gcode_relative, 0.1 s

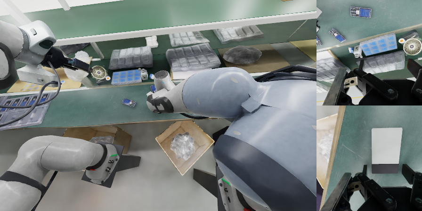R 413 69 11, 0 -2 -100, 82 57 -1, 73. L 352 443 402, 49 1 -87, 3 100 3, 88. Camera 57 -7 714, 45 16 -88, 19 -98 -8

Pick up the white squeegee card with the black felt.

T1 G91 G1 X0.4 Y0.6 Z-0.1 A0.0 B0.0 C0.0 S72.3
